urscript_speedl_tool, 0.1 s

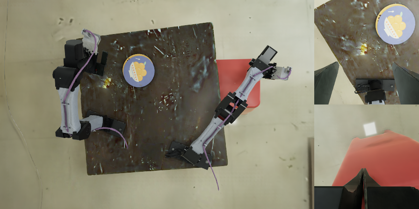R 350 1649 194, 53 84 -14, -24 -1 -97, 0. L -412 1249 208, 17 87 46, 94 0 -34, 87. Camera 1559, -12 99 2, 99 12 0

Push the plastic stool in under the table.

speedl(in_tool([-0.062, -0.033, -0.039, 0.00, 0.00, 0.00]), a=5) # right
rq_move(255) # right
speedl(in_tool([0.000, 0.000, 0.000, 0.00, 0.00, 0.00]), a=5) # left
rq_move(0) # left
